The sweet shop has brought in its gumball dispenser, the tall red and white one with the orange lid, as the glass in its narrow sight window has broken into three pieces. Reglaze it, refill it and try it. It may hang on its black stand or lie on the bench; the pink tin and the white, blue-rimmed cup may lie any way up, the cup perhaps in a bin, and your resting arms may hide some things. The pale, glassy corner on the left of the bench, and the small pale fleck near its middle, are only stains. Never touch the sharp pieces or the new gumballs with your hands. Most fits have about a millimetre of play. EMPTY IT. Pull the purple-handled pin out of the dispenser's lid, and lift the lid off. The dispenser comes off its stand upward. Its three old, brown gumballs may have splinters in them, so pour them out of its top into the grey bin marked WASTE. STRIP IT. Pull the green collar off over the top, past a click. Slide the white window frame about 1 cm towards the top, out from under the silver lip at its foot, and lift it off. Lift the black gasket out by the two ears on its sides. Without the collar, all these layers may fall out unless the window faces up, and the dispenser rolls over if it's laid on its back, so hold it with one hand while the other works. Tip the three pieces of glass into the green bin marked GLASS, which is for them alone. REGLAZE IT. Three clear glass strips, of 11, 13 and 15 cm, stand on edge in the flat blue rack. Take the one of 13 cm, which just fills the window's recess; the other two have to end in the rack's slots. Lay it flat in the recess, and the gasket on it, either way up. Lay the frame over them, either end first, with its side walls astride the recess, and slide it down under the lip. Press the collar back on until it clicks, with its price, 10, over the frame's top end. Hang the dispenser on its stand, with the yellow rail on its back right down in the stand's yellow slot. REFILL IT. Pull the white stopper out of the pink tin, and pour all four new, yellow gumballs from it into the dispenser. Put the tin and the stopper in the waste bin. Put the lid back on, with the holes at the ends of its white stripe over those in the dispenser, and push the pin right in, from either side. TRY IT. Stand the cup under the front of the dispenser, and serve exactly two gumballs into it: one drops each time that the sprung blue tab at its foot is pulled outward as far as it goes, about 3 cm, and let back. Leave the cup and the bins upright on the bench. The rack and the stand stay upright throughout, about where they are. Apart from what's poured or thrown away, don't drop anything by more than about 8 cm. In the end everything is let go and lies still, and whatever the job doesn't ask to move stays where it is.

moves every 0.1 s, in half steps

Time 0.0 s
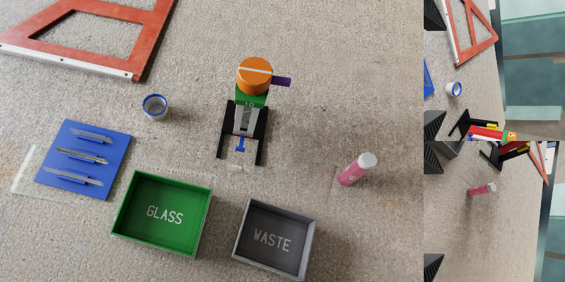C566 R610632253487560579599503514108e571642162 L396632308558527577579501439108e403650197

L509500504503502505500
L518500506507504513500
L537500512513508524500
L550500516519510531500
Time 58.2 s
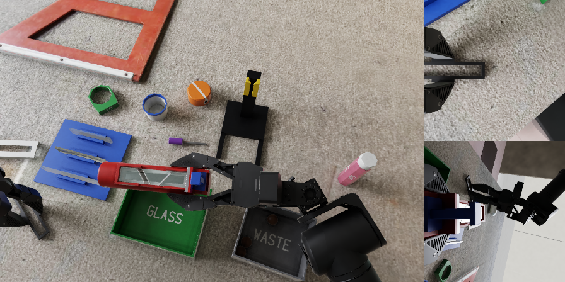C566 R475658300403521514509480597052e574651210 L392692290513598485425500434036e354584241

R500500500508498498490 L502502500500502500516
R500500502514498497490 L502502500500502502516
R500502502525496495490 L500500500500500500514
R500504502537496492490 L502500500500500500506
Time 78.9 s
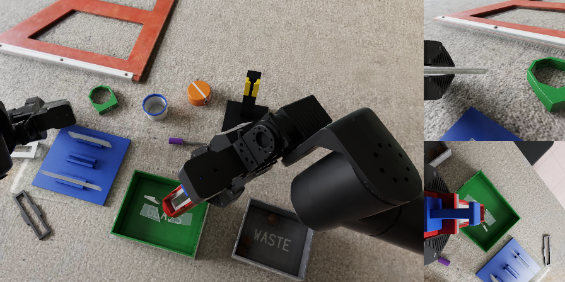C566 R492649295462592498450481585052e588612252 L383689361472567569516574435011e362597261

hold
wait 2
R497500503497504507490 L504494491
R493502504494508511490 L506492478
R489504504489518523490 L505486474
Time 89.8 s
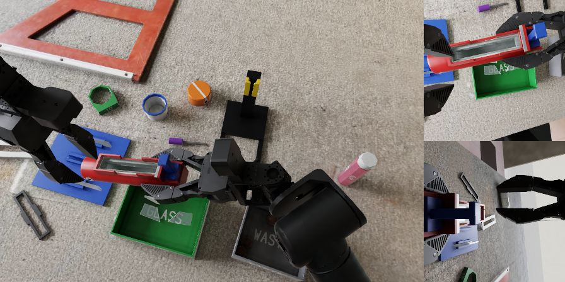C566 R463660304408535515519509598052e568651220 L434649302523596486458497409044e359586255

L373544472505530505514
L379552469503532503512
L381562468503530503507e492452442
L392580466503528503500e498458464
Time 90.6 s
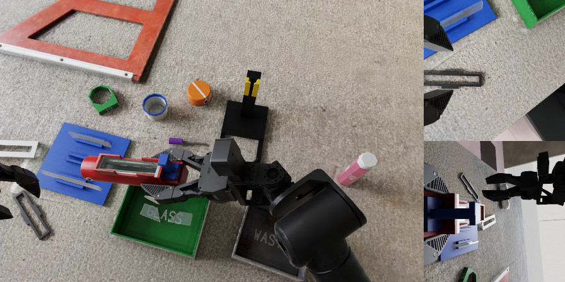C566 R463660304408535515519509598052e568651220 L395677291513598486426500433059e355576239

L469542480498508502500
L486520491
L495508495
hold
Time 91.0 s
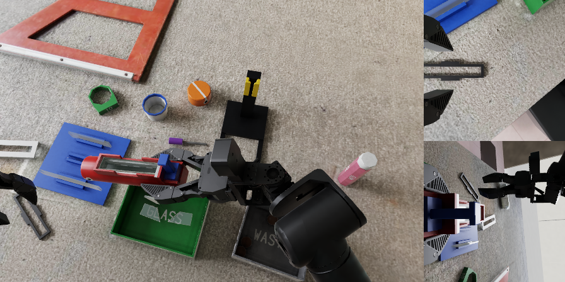C566 R463660304408535515519509598052e568651220 L393680290512598486424500435059e355577240

hold
L500518500
L500534500
L497546497
L497550497
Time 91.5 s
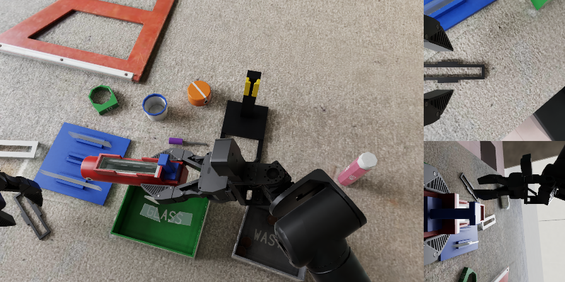C566 R463660304408535515519509598052e568651220 L393687290512598486424500435059e355579242

L497542497
L498530498
L498514498500498500464
L498506498500498500464
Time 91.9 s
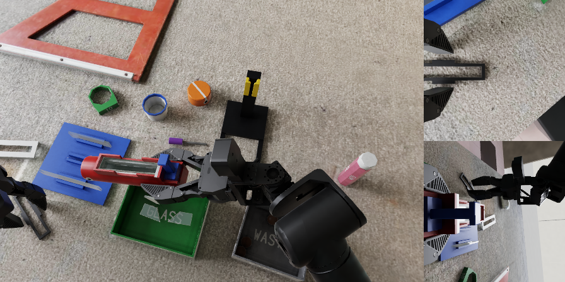C566 R463660304408535515519509598052e568651220 L393692290512598486424500435044e355581244

L498502498500500500472
L498500498500500500487
L498500498500500500487
L498500498500500500487
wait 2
L498480500
L500458500
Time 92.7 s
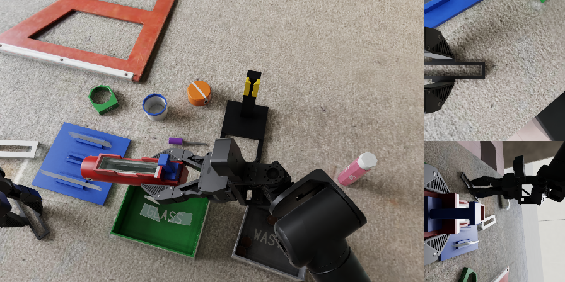C566 R463660304408535515519509598052e568651220 L392690289512598485424499435037e355580243

L522424509500494498490
L540404516500490498490
L561400526502484498490
L576402529500478498490
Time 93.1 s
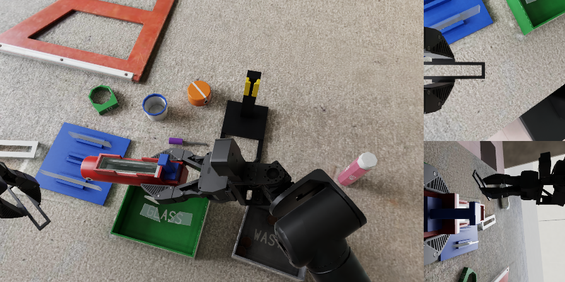C566 R463660304408535515519509598052e568651220 L401672292515598484432498427037e355576240

L582404528497478497490
L582404528497478497490e503490514
L588410530497476497490e505498525
L592416529498476498490
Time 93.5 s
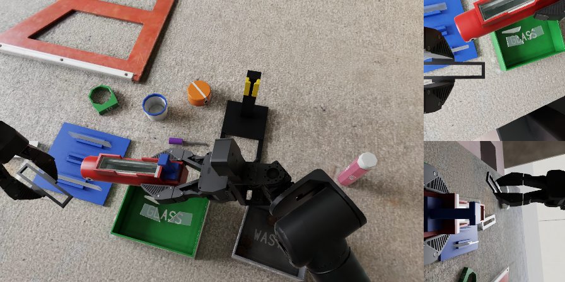C566 R463660304408535515519509598052e568651220 L418654297520597483447496415037e356577244

L602430529497472497490
L610440534497470495490
L616456534495470495490
L622466535495468495490
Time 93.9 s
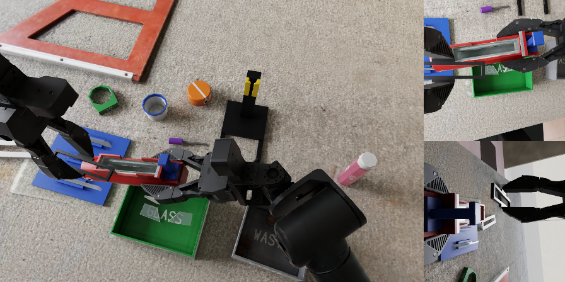C566 R463660304408535515519509598052e568651220 L440644304525595484469493405037e360589260

L605486524497472495490
L587502516499478494490
L549522508500490498490
L522532495
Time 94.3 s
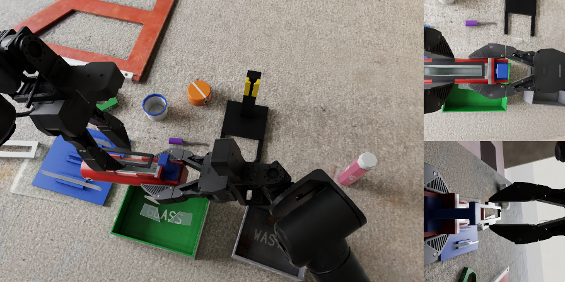C566 R463660304408535515519509598052e568651220 L454646307530595487481493402037e369599273

L503522495
L501508496
hold
hold
L502500498506498499490
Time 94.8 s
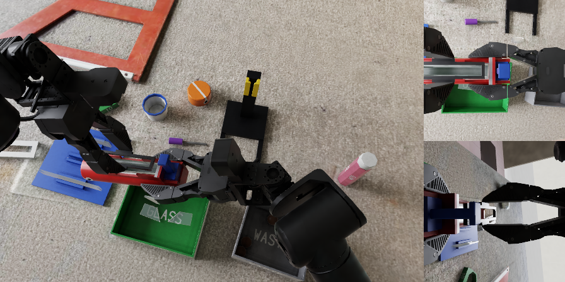C566 R463660304408535515519509598052e568651220 L455648307530595488481493402037e369599272

L503502497514498499490
L502502498520498498490
L502502498522498497490
L500504498516498499490
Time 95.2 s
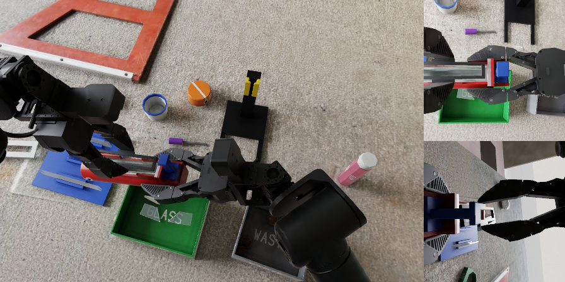C566 R463660304408535515519509598052e568651220 L455649307532595501482507402037e366598269

L501506496508500500490
L502506498
L500506498
L500504500
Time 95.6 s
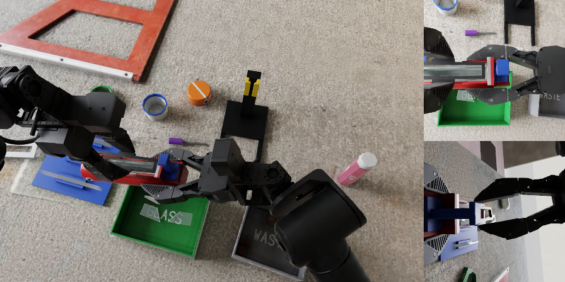C566 R463660304408535515519509598052e568651220 L456650306531595503482509402037e366598268

L502502498
L503500495
L505500495
L505500495
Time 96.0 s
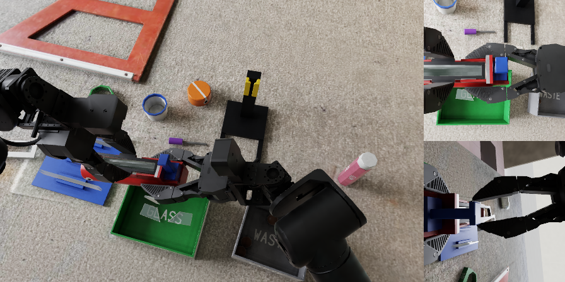C566 R463660304408535515519509598052e568651220 L456650306531595503482509402037e366598269

L505498495
L503500497492502500490
L502502498484502499490
L502504500478502501490
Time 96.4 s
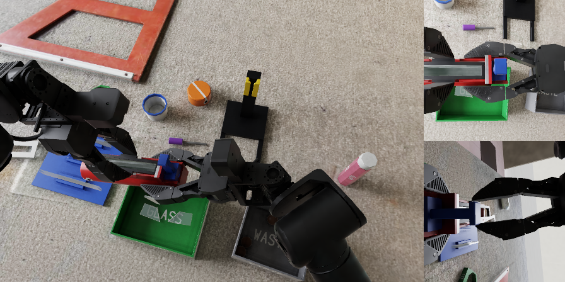C566 R463660303408535515519509598052e568651220 L456650305531595496482502402037e367599270

L502504500478504503490
L502506500485502497490
L502508502491500494490
L502508500494500491490
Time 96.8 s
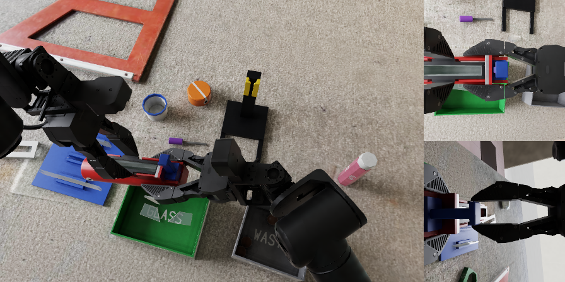C566 R464660304408536515519509598052e568651220 L457652306533593486480492402037e369601272

L502508500498500490490
L500504500499500494490
hold
hold
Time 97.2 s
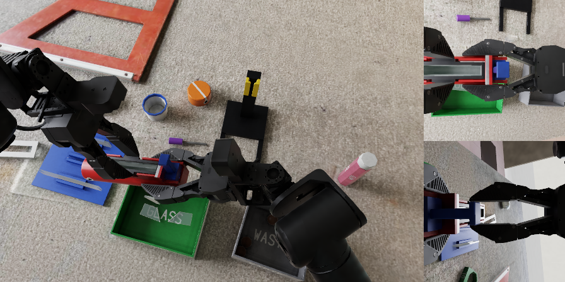C566 R464660304408536515520509598052e568651220 L457652306536592485480492402037e367600270

hold
hold
L500500500500500500514
L500500500500500500509
L500500500500500500507
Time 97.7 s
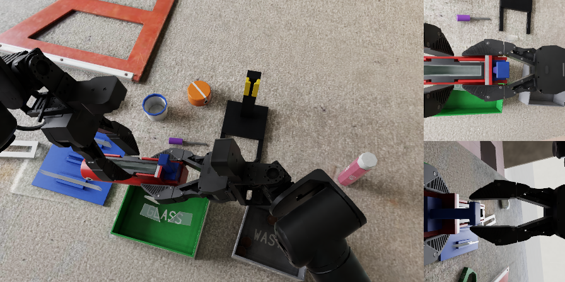C566 R463660304408535515519509598052e568651220 L457652306536592485480492402045e367600270

hold
L497480503
L491458506
L463456518502498500506
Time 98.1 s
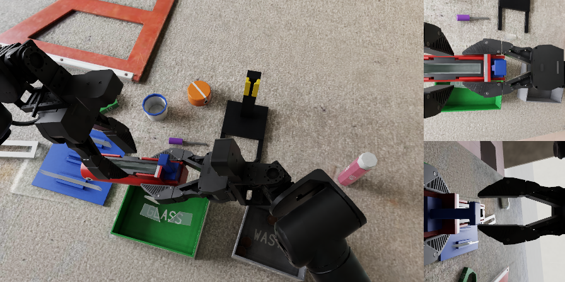C566 R463660304408535515519509598052e568651220 L455648306537592484479491403046e366598269

L434466528504496499506
L407502532504494501520
L395536533504492501517
L388552530500492502513
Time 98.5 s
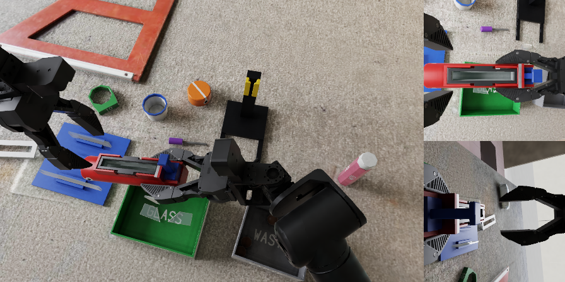C566 R463660304408535515519509598052e568651220 L437649312537592489482495402063e359587257

L387556528498492502505
L387556528500492502500
L387554526500492502500e495460477
L385554527500492502500e499472488
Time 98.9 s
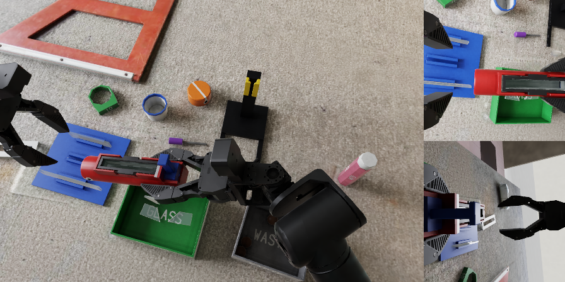C566 R463660304408535515519509598052e568651220 L416659318538592491486496401066e357579251

L385554529500492502500
L386554531502492502500
L385554529502492502500
L387554528502492502500
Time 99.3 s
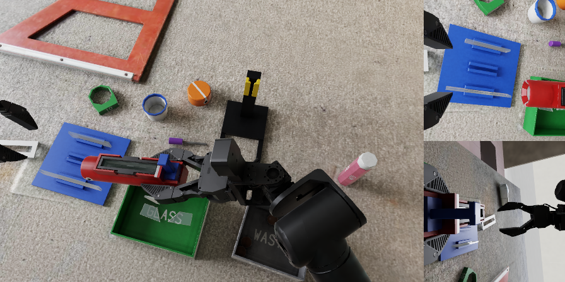C566 R463660304408535515519509598052e568651220 L393669325538592495490499400066e357581252

L387554528500492502500
L401548525500492502500
L413542523502492502500
L438530517
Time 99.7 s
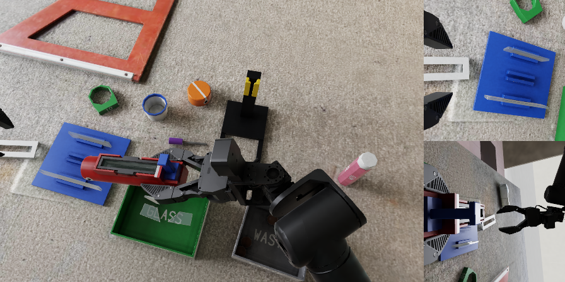C566 R463660304408535515519509598052e568651220 L375678330537593498494500400066e359590256

L455522512
L481508506
L493498506
L499496504
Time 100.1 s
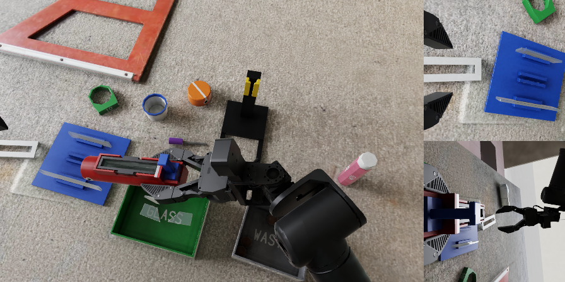C566 R463660304408535515519509598052e568651220 L371681330537593498495499400066e360594258

L501496504
L500498502
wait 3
L500514502
L498530502500498500500
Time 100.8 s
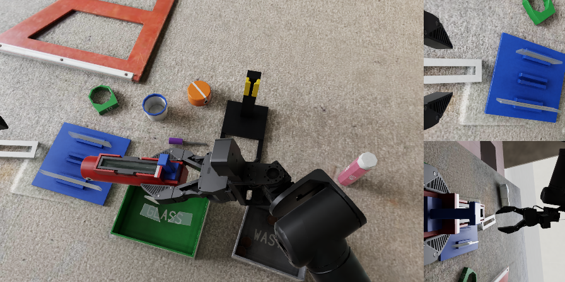C566 R463660304408535515519509598052e568651220 L371682331537593499495500400066e360595258

L498542502
L496548499
L498540500
L498530498
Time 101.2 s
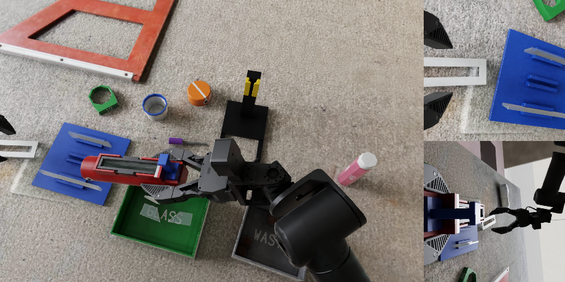C566 R463660304408535515519509598052e568651220 L371690331537593498496500400066e362600260

L500514500500498500464
L500506498500498500464
L500502498500500500472
L498500498500500502487
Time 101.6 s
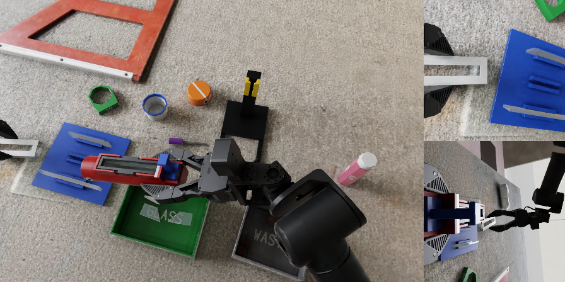C566 R463660304408535515519509598052e568651220 L371691331537593499496501400044e362601261

L500500498500500500487
L499502496498500500487
L497502497
hold
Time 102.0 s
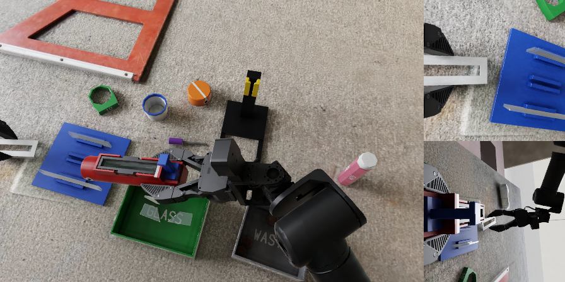C566 R463660304408535515519509598052e568651220 L371691331537593499497500400044e362600260

hold
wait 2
L500478500
L502454500
L528424496500502498490
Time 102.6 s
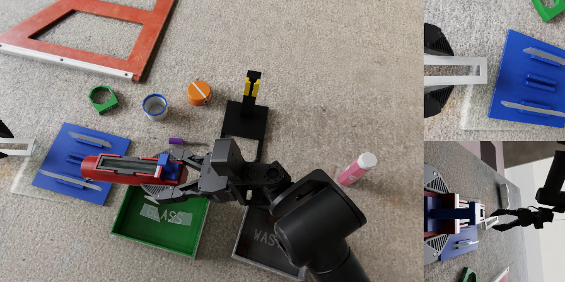C566 R463660304408535515519509598052e568651220 L371685330537593498497499400044e360596259

L555410488499504496490
L584410480499506494490
L598418473499508494490
L606420471498510492490
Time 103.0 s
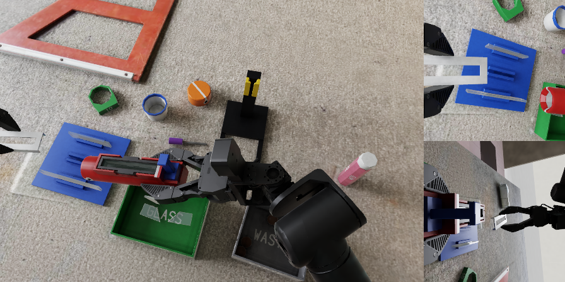C566 R463660304408535515519509598052e568651220 L387668326540591495494498400044e357582252

L604420471496508493490
L604418471496508493490
L604418471498508492490e503454487
L604422471498508492490e505460493
